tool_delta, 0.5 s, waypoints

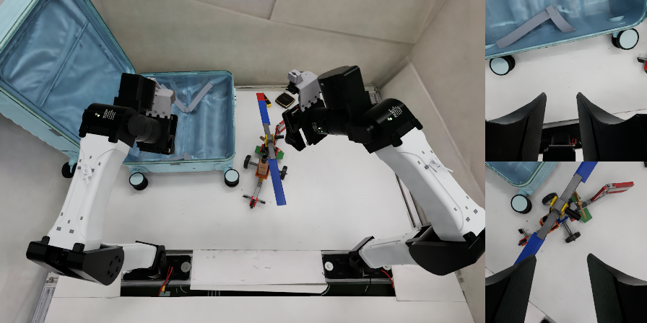R 134 530 397, -47 67 57, 77 0 64, 60. L -215 577 383, 10 86 51, 98 0 -19, 36. Camera 850, -1 86 51, 100 1 0

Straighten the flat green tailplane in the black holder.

R479491488499503502501 L500500500500500500501
